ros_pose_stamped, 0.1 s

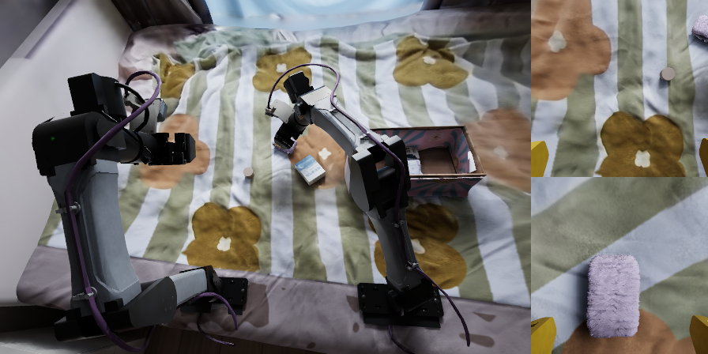R 492 39 99, 27 38 -89, 88 -48 6, 83. L 281 298 340, 48 0 -88, 0 -100 1, 93. Camera -1 9 792, 42 12 -90, 5 -99 -11
right_pose: {position: {x: 0.4917, y: 0.0394, z: 0.0995}, orientation: {x: -0.831, y: -0.504, z: -0.217, w: 0.094}}
right_gripper: {position: 0.0825}
left_pose: {position: {x: 0.2806, y: 0.2976, z: 0.3396}, orientation: {x: 0.969, y: 0.003, z: 0.248, w: 0.002}}
left_gripper: {position: 0.0930}

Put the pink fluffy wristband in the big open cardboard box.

right_pose: {position: {x: 0.4904, y: 0.0438, z: 0.0582}, orientation: {x: -0.838, y: -0.492, z: -0.216, w: 0.093}}
right_gripper: {position: 0.0816}
